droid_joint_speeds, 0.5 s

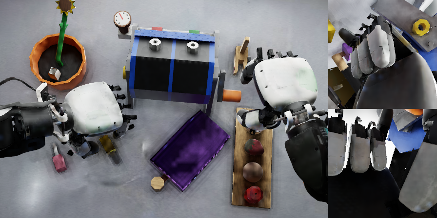R joints -35 -62 58 55 35 -97, 491 -98 103, 10 77 -63, -99 -2 -17, 47, tips 43 109 69, 45 38 76, 27 74 5, 40 74 -9, 51 73 -27. L joints 48 -64 80 55 -39 12, 397 156 21, -56 -42 -71, 60 -80 1, 33, tips 35 -102 70, 35 -43 71, 12 -75 5, 24 -76 -10, 38 -78 -26. Camera 229 24 890, 27 3 -96, 11 -99 0

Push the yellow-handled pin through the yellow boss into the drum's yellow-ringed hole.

[0.00, 0.00, 0.00, 0.00, 0.00, 0.00, 0.54, 0.000, 0.000, 0.000, 0.000, 0.000, 0.000, 0.000, 0.000, 0.000, 0.000, 0.000, 0.000, 0.000, 0.000, 0.000, 0.02, -0.02, 0.02, -0.05, 0.00, 0.04, 1.00, 0.002, 0.015, -0.004, -0.001, -0.012, -0.004, 0.000, 0.000, 0.000, 0.000, 0.000, 0.000, 0.000, 0.000, 0.000]
